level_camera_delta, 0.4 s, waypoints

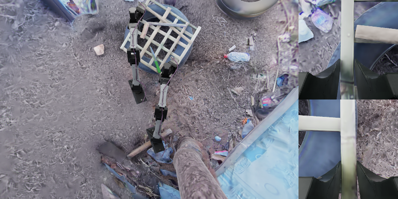R 165 1789 361, 57 52 64, 81 -21 -55, 27. L -121 1778 819, 39 49 78, 87 10 -49, 26. Camera 2010, -3 100 5, 100 3 0

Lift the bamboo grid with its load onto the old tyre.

R500518501498500501485 L498531499495499501487
